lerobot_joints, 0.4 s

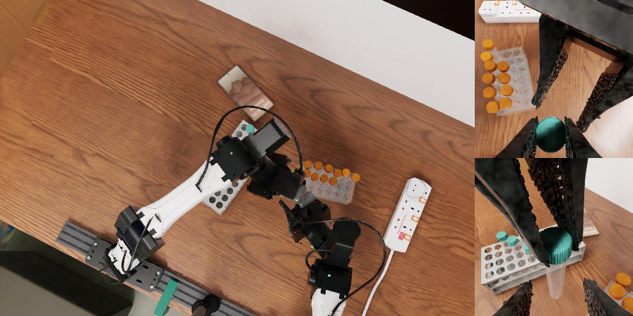R joints 11 75 45 -3 -45 -23, 331 -66 224, 46 80 -38, 86 -51 -2, 37. L joints -29 113 115 -72 38 56, 340 -49 263, -3 -66 -75, -100 2 2, 20. Camera 159 -11 1470, 16 8 -98, 44 -90 0
{"right_j1.pos": 10.8, "right_j2.pos": 75.0, "right_j3.pos": 45.5, "right_j4.pos": -2.9, "right_j5.pos": -44.6, "right_j6.pos": -23.0, "right_grip.pos": 42, "left_j1.pos": -29.2, "left_j2.pos": 112.8, "left_j3.pos": 115.5, "left_j4.pos": -71.8, "left_j5.pos": 37.6, "left_j6.pos": 56.1, "left_grip.pos": 23}

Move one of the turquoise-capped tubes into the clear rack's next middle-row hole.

{"right_j1.pos": 11.4, "right_j2.pos": 75.1, "right_j3.pos": 46.7, "right_j4.pos": -2.8, "right_j5.pos": -44.6, "right_j6.pos": -22.2, "right_grip.pos": 42, "left_j1.pos": -29.4, "left_j2.pos": 113.3, "left_j3.pos": 117.4, "left_j4.pos": -72.6, "left_j5.pos": 39.9, "left_j6.pos": 56.7, "left_grip.pos": 18}
